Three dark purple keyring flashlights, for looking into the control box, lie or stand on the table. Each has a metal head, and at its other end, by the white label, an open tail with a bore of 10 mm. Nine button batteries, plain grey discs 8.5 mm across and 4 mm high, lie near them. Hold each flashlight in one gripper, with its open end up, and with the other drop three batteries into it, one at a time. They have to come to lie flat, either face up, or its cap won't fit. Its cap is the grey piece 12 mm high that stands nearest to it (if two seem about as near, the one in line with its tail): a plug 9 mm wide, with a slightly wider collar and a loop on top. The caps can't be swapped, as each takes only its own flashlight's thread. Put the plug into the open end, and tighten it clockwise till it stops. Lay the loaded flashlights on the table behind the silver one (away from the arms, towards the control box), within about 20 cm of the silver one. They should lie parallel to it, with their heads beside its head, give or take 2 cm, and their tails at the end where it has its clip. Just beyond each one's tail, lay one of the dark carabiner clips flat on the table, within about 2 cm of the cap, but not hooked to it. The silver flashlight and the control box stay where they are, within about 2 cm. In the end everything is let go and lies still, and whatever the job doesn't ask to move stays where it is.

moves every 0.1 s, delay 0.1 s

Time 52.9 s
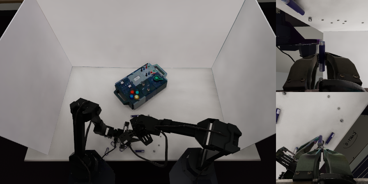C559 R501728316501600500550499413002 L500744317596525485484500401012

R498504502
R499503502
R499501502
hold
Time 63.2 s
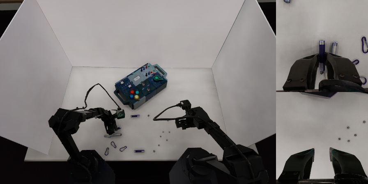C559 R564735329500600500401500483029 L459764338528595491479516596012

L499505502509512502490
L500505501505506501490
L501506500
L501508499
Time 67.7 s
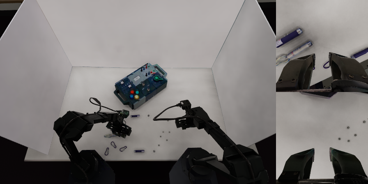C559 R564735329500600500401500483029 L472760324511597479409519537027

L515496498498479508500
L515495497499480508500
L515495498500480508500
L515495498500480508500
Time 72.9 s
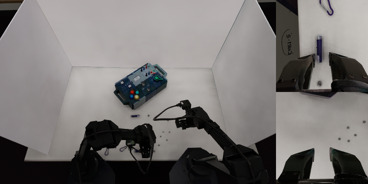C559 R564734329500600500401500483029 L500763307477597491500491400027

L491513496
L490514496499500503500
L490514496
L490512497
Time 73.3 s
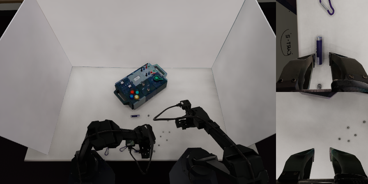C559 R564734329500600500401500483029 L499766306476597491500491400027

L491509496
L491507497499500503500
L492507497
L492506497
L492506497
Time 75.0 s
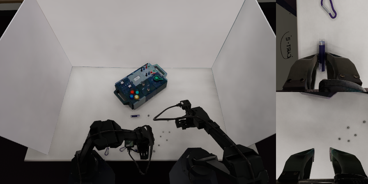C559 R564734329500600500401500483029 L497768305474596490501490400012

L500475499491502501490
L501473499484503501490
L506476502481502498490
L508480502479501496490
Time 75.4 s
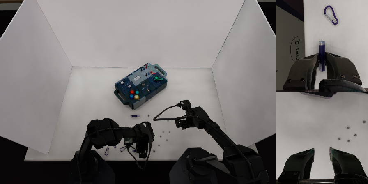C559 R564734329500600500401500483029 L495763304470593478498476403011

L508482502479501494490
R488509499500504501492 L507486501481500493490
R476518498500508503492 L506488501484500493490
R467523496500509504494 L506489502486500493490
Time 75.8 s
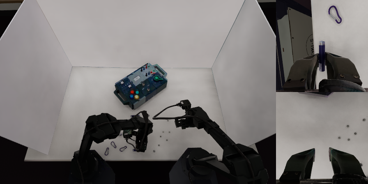C559 R562736330499600501401499488025 L495758304476586456495453412011

R466526494499510504500 L506490503487500491490
R466527493499510503500 L506489503487499490490
R467527493499509503500 L505490504488498490490
R467527493499509503500 L504491505488498490490
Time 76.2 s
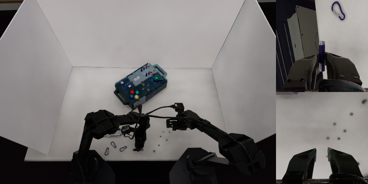C559 R551744330495600501400495502021 L496756304484580442489440421011

R467527494499510503500 L503491505489498489490
R468526493500510503500 L503491505490497488490
R469527494500510504500 L502491504491496487490
R469528495500510504500 L500492503490496487490
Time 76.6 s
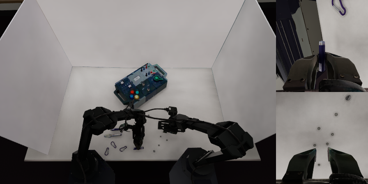C559 R539753328491600502402491515021 L496753306497573432482433428012

R471527495500510504500 L500492503491496488490
R481523497501506502500 L499491505491495485490
R490520499 L499491505491494483490
R497512500 L498490506492492481490
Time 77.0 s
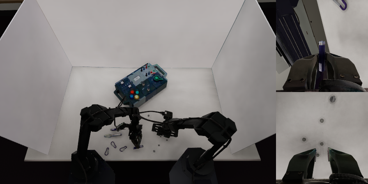C559 R531762327488599503404488526021 L496751307512565425473429435012

R498504499 L499490506493491480490
R498500499 L499490507495491479490
R499499499 L500489507497490479490
R499499498 L500489508499489479490
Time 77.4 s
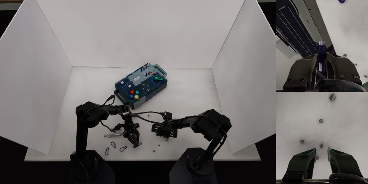C559 R531765327488599503405488527021 L495748309534554423461433436011

R499499498 L499489507501488480490
R499499499 L499488508503488480490
L500489509505487481490
L500489509506487482490
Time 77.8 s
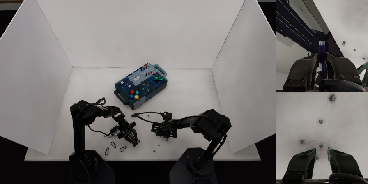C559 R531765327488599503404488526021 L494746311556543430455445430011

L499489508507486482490
L499489509509485483490
L498490509510485484490
L499490508511485486490
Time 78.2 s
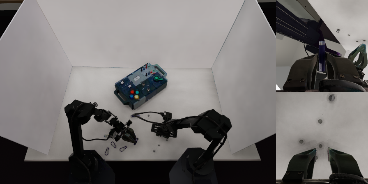C559 R530764327488599504404487526021 L493743313575535444457462418011

L498491509512484487490
L499492508513484488490
L498493507513484489490
L499497506514484491490
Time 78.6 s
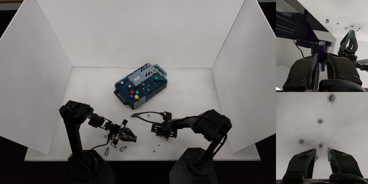C559 R531764327488599504404487526021 L492740315589530464468482407012

L499500504514484492490
L500504503509489495490
L499507501502494498490
L500507500
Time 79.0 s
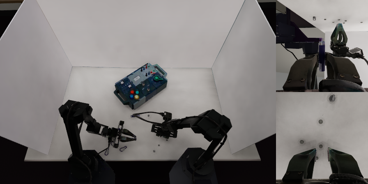C559 R531764327488599504404487526021 L492741317595527483482499402012

L499507499
L500507499
L500505500
L500502500
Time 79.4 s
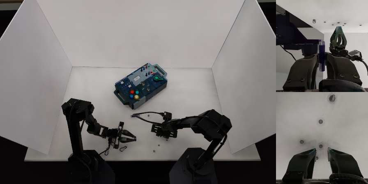C559 R531764327488599504404487526021 L492743317595526484484498401012

hold
hold
hold
hold
hold
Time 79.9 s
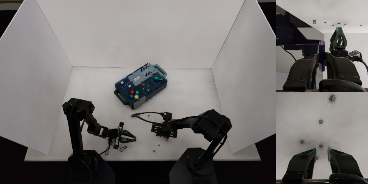C559 R531764327488599504404487526021 L492743316595526484484498401012

R500504500
R500506500
R500508499
R500509499
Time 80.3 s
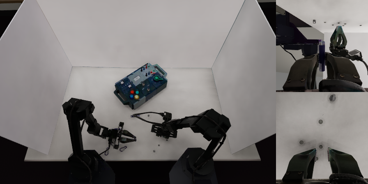C559 R531765327487599504404487526021 L491743317595526484484498401012

R500510499
R500510499
R500507499
R500504500
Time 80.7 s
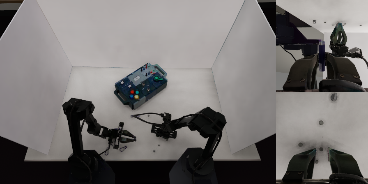C559 R530768327487599504404487526021 L491743317595526484484498401012

R501502499
hold
hold
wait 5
R500500500499500500485
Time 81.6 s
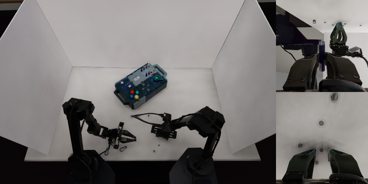C559 R530769327488599504404487526021 L491743317595526484484498401012

R500501500499500500485
R500501500500500500494
hold
hold
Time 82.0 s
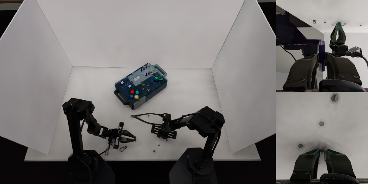C559 R530769326487599503404487525007 L491743317595526484484498401012

hold
R488481498500498500500
R476463495500496500500
R460451494501492501500
R451450494502490502500
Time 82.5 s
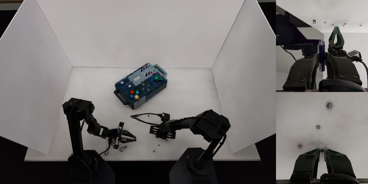C559 R527762324489599501403489523007 L491743317595526484484498401012

R447451493501490502500
R446450493501491501500
R446450492501492501500
R445448493502492502500
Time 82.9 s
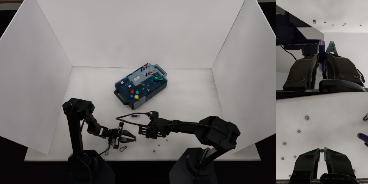C559 R511747320489599500401489512007 L491743317595526484484498401012

R447452493502491503500
R447455492502490503500
R464472497501494502500
R480489500
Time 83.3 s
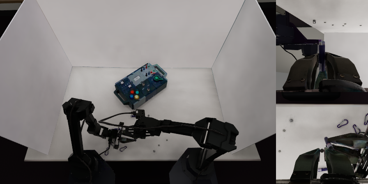C559 R495734315488599499401488501007 L491743317595526484484498401012

R491499503
R493501504
R494501504
R495499503
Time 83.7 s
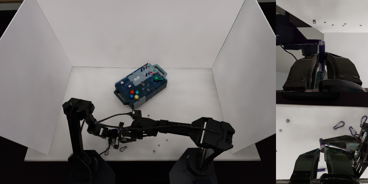C559 R492734315488599499401488499007 L491743317595526484484498401012

R496498503
R497497503
R497496502
R498496502
R498497503
R497497502
R498497502
R497496502
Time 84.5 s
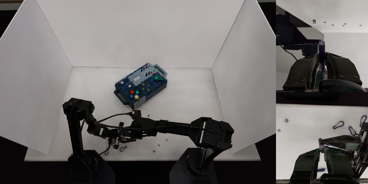C559 R492735315488599499401488499007 L491743317595526484484498401012

R497497502
R498497502
R499498501
hold
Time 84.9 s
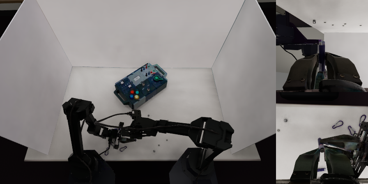C559 R491734315487599499401487500007 L491743317595526484484498401012

hold
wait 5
R500501500500500500514
R500500501501500500514
R500500500500500500509
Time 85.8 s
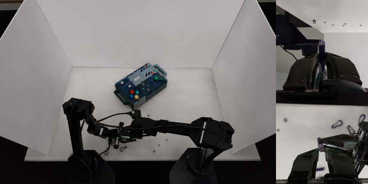C559 R491734316487599499401487500015 L491743317595526484484498401012

hold
hold
hold
R510493498500504500500
R520484497500508500500
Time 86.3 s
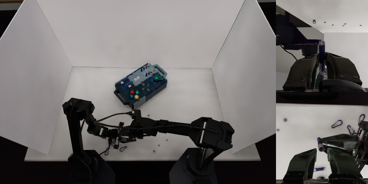C559 R491734316487599500401487500020 L491743317595526484484498401012

R529498496500511500500
R534518497500512499500
R534529498500512498500
R536533496499512498500
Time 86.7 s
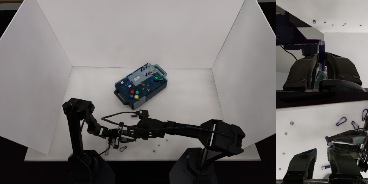C559 R499733315485599502402485513020 L491743317595526484484498401012

R536533496499513499500
R536533496499513499500
R536534495499512498500
R536534495499512498500
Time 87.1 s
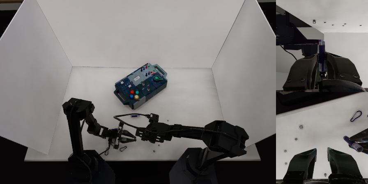C559 R509743314486599504405485528020 L491743317595526484484498401012

R536534494499512498500
R526524495499508498500
R524523496499507498500
R523524495499507498500
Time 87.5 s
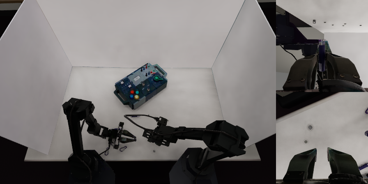C559 R518751314485599506409484539020 L491743317595526484484498401012

R524526495499508497500
R523523494498507497500
R520520494498505497500
R518517494498504497500
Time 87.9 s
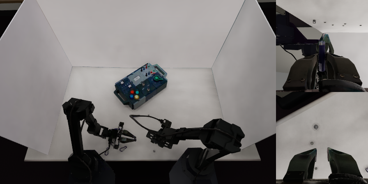C559 R522757314486599507413484546020 L491743317595526484484498401012

R515513494498503497500
R512513495498502497500
R510513495498501497500
R510515495498501497500
